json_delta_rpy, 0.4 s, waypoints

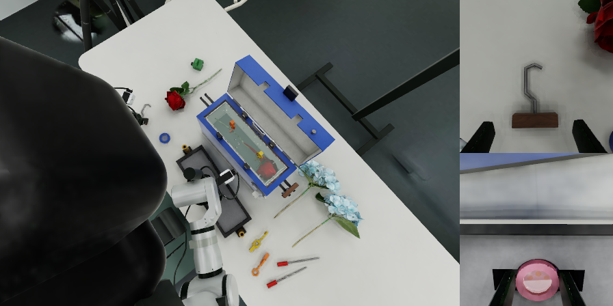R 170 -49 41, 14 0 -99, -1 -100 -1, 45. L 73 382 53, 39 27 -88, 57 -82 0, 82. Camera 202 -124 894, 12 18 -98, 82 -58 0

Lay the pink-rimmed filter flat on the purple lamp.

{"right": {"position": {"x": -1.0, "y": -0.5, "z": -6.2}, "rotation": {"roll": -0.2, "pitch": 0.2, "yaw": 0.0}, "grip": 0.66}, "left": {"position": {"x": -0.1, "y": 0.0, "z": 0.0}, "rotation": {"roll": 0.0, "pitch": 0.0, "yaw": 0.1}}}
